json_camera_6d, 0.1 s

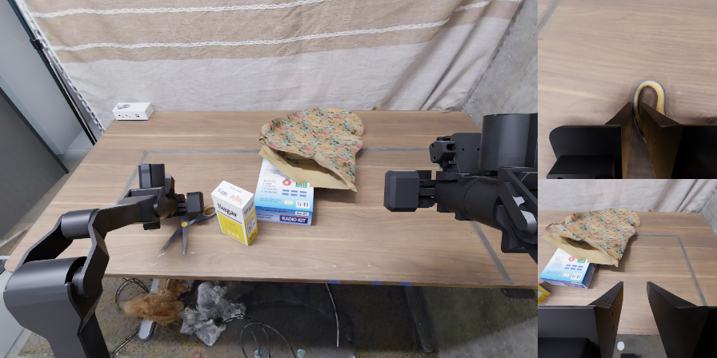R 275 10 474, 3 -13 99, 100 0 -3, 26. L -275 79 794, -6 6 100, 99 -10 6, 7. Camera 644, -3 -68 -73
{"right": {"position": [0.275, 0.010, 0.474], "rotation": [-0.005, -0.992, -0.126, 0.999, -0.001, -0.033], "gripper": 0.026}, "left": {"position": [-0.275, 0.079, 0.794], "rotation": [-0.106, -0.993, 0.051, 0.993, -0.103, 0.062], "gripper": 0.007}}

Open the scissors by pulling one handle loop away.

{"right": {"position": [0.275, 0.010, 0.475], "rotation": [0.001, -0.992, -0.124, 1.000, 0.005, -0.027], "gripper": 0.027}, "left": {"position": [-0.275, 0.079, 0.794], "rotation": [-0.105, -0.993, 0.051, 0.993, -0.102, 0.062], "gripper": 0.000}}
